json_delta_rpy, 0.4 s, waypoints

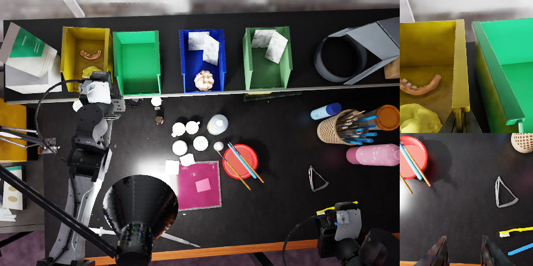R 272 -356 262, 49 3 -87, 6 -100 -1, 29. L 679 182 230, 94 -7 -33, -8 -100 0, 6. Camera 450 -3 1018, 8 -6 -99, -6 -100 6

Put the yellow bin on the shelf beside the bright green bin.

{"right": {"position": {"x": -0.5, "y": 0.1, "z": 0.0}, "rotation": {"roll": -0.3, "pitch": 0.0, "yaw": 0.0}}, "left": {"position": {"x": -20.4, "y": 3.2, "z": 7.1}, "rotation": {"roll": -0.1, "pitch": 0.2, "yaw": -0.4}, "grip": 0.17}}
